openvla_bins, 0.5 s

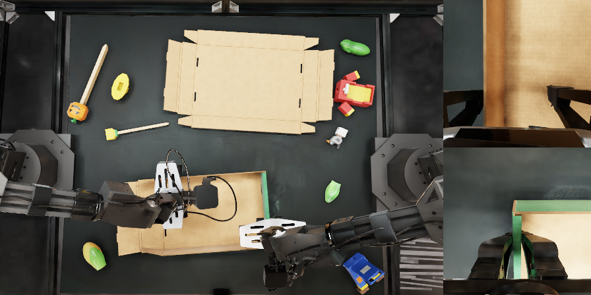R 112 189 822, 1 5 100, -100 7 1, 8. L -107 96 825, 19 -11 98, 9 99 10, 66. Camera 847, 0 -7 -100

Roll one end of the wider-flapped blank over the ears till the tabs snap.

128 128 129 128 128 128 0 128 127 128 128 129 129 255
